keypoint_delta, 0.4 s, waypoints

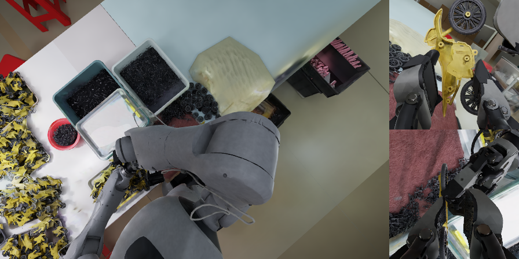R -213 660 -96, -17 94 -28, -93 -25 -28, 17. L -230 715 -71, 70 -34 63, 40 -55 -73, 32. Camera 930, 0 100 5, 100 0 0

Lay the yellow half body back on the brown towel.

R497505502484495496516504505 L499500500487518524513482477
